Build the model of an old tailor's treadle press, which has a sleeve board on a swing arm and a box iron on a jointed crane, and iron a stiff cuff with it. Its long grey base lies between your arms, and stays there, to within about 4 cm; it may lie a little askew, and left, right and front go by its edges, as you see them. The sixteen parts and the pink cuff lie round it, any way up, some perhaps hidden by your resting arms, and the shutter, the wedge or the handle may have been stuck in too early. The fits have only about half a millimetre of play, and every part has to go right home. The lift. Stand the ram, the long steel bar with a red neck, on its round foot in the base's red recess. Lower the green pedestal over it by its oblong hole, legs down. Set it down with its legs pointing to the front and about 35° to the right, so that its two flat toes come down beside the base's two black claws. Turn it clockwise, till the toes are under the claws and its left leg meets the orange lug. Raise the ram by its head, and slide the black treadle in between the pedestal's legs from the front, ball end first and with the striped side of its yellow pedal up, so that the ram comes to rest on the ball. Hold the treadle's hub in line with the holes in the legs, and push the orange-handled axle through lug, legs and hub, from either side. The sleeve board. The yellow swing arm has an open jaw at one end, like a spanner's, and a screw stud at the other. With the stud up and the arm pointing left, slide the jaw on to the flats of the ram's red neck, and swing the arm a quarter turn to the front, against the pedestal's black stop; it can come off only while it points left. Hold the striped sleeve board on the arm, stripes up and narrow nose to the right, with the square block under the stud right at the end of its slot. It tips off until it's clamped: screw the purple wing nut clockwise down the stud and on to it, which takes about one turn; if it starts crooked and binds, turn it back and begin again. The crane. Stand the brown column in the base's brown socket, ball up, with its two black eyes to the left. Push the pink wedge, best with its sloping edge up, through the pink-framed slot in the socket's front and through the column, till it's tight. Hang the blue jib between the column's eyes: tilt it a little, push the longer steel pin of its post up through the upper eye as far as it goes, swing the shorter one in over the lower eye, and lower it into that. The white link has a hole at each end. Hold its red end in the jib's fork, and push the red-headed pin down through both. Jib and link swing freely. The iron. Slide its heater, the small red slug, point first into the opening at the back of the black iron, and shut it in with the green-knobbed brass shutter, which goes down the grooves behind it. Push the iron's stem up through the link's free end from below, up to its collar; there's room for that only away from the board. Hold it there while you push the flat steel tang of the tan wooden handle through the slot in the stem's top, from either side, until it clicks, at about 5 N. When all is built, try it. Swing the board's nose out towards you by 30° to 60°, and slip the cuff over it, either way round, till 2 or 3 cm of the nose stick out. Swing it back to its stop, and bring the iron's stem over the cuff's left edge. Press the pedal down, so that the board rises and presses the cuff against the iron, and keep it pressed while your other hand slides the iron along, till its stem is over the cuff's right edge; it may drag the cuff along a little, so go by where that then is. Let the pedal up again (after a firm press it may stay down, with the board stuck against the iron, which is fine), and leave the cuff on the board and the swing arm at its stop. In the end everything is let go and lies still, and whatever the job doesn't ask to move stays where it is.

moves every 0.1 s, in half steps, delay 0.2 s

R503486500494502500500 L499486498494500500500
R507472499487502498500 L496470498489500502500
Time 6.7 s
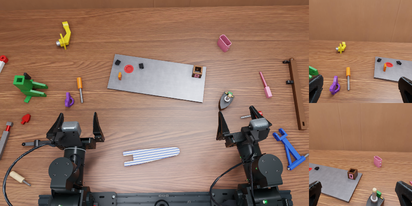C571 R557681309481504598598504518094 L443684307497510599600498503093

R511442501480506496500 L494438500483498502500
R514404504485506495500 L493404501481498503500
R516390510479508494500 L492392507476500503500
R520392514475510493500 L491390511473498502500
R523392523472510492500 L492390521473500502500
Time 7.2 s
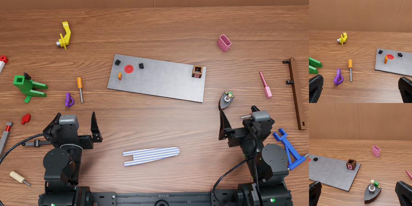C571 R559677309484527595599505515094 L442679307495531595600499505093

R525392529474510491500 L493392525473502502500
R526398536474510491500 L489398533473502502500
R526404539474510491500 L492402539474502501500
R527412543472510492500 L491410545473502500500
R528418547473510494500 L490418546473502500500
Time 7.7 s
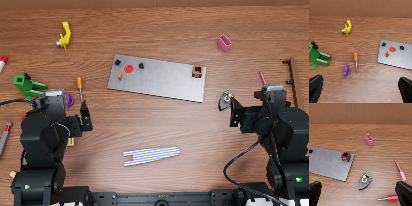C571 R563662314491557582600503508094 L439663311493558581600501507093

R532426552473508494500 L487426552473502500500
R531436550476508494500 L488436550475502498500
R523448538488504495500 L492452539487502498500
R521454533490504495500 L493456535490502498500
R521462527489504496500 L492462528487502498500
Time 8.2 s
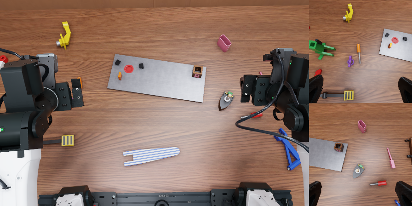C571 R567655322496577564600502503094 L437655319493577563600502508093

R521464533489504496500 L492466533490502498500
R517470525495504497500 L494474527494504500500
R517470522499504496500 L496476522496504498500
R517472517499504496500 L496476522496504498500
R520474520496504495500 L496478522496502498500
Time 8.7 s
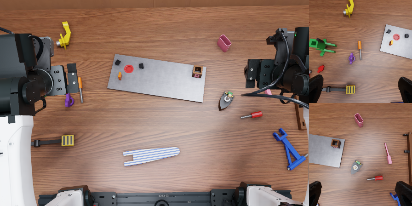C571 R569653327498586552600502501094 L435651323494585552600502509093

R517478520 L496482520
R517480520499502496500 L496482520499502498500
R516480515497502497500 L495482518497502497500
R515478514 L496482517
R511480512506502498500 L501484513
